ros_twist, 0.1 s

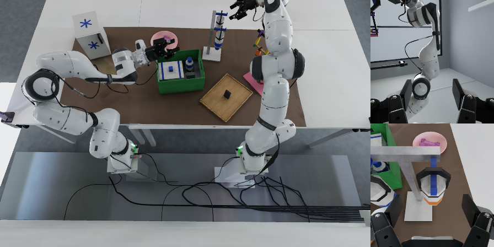R 733 -249 311, 10 76 -64, 99 -13 0, 84. L 434 66 372, 10 -92 38, -4 37 93, 61. Camera -310 20 1193, 36 -1 -93, 1 -100 1

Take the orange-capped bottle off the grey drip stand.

right_twist: {linear: {x: 0.000, y: 0.000, z: 0.000}, angular: {x: 0.00, y: 0.00, z: 0.00}}
right_gripper: {position: 0.084}
left_twist: {linear: {x: 0.000, y: 0.000, z: 0.000}, angular: {x: 0.00, y: 0.00, z: 0.00}}
left_gripper: {position: 0.060}
